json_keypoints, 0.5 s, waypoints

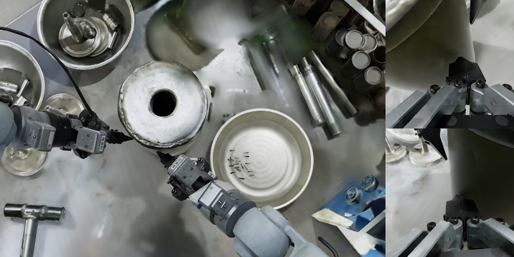R 372 4 119, 63 53 -58, 65 -76 2, 0. L 414 60 129, -11 -73 -67, -90 36 -24, 0. Camera 256 -44 1160, 15 -3 -99, -17 -99 0
{"right": {"points": [297.1, -58.6, 187.6, 365.8, 12.0, 118.3, 378.9, -3.2, 118.8]}, "left": {"points": [426.7, 148.1, 210.2, 404.5, 64.0, 127.0, 422.5, 56.8, 131.8]}}

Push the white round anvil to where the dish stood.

{"right": {"points": [298.3, -60.0, 188.8, 367.1, 10.5, 119.6, 380.2, -4.6, 120.0]}, "left": {"points": [427.7, 144.1, 213.3, 405.1, 60.2, 129.9, 423.6, 52.8, 134.8]}}
